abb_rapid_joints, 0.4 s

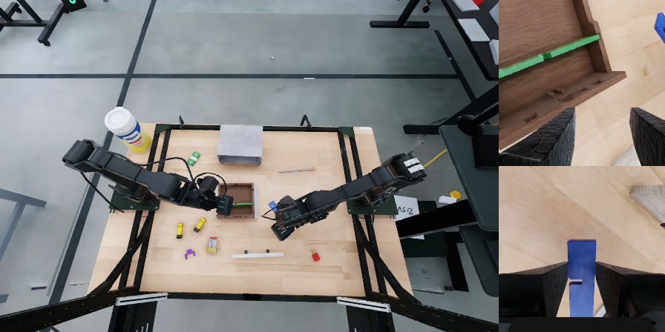R joints 19 99 64 -42 0 73, -116 -135 70, -9 20 -98, -58 78 21, 27. L joints -16 80 54 -29 -14 -88, -64 108 149, 6 -60 -80, -27 -78 57, 29. Camera -243 14 920, 40 1 -92, 2 -100 0
T_ROB_R: MoveAbsJ [19.5,98.7,63.6,-42.3,-0.3,72.6], vmax, fine, tool0;
T_ROB_R: g_MoveTo 27.4;
T_ROB_L: MoveAbsJ [-15.7,79.8,54.1,-29.2,-14.2,-87.8], vmax, fine, tool0;
T_ROB_L: g_MoveTo 29.4;

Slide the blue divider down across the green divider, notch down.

T_ROB_R: MoveAbsJ [18.7,97.8,64.9,-35.2,-1.5,75.5], vmax, fine, tool0;
T_ROB_R: g_MoveTo 0.0;
T_ROB_L: MoveAbsJ [-19.1,84.4,58.7,-30.0,-20.4,-100.6], vmax, fine, tool0;
T_ROB_L: g_MoveTo 28.3;
